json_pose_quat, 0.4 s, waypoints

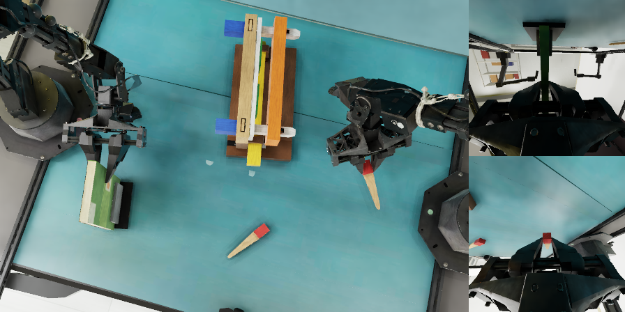R 53 -228 70, -33 -28 -90, 48 -87 9, 18. L -110 268 113, -95 -19 -26, 20 -98 -1, 15. Camera -206 -21 979, 23 6 -97, 26 -97 0
{"right": {"position": [0.053, -0.228, 0.070], "rotation": [0.098, 0.947, 0.236, -0.197], "gripper": 0.018}, "left": {"position": [-0.110, 0.268, 0.113], "rotation": [0.060, 0.789, 0.082, -0.605], "gripper": 0.015}}

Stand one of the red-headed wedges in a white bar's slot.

{"right": {"position": [0.146, -0.171, 0.114], "rotation": [0.112, 0.974, 0.192, 0.051], "gripper": 0.000}, "left": {"rotation": [0.060, 0.790, 0.082, -0.605], "gripper": 0.000}}
